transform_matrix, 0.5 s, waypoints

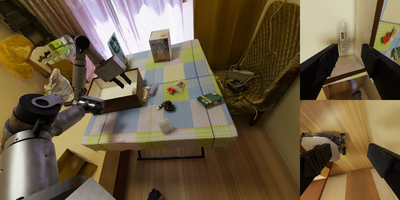R 440 -444 -1, -30 2 -95, 2 -100 -2, 72. L 623 553 132, 15 -26 -95, 50 -81 30, 45. Base. Head 35 55. Camera 291 27 596, 44 51 -74, 50 -82 -27
right matrix: 0.954 0.015 -0.300 0.440 0.021 -1.000 0.016 -0.444 -0.300 -0.021 -0.954 -0.001; gripper: 0.072
left matrix: 0.851 0.504 0.150 0.623 0.525 -0.809 -0.264 0.553 -0.012 0.303 -0.953 0.132; gripper: 0.045
base: 0.000 0.000 0.000
head: 0.604 0.952

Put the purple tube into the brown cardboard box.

right matrix: 0.954 0.015 -0.299 0.440 0.020 -1.000 0.016 -0.444 -0.299 -0.021 -0.954 -0.001
left matrix: 0.935 0.350 -0.047 0.691 0.347 -0.935 -0.066 0.474 -0.067 0.045 -0.997 0.157
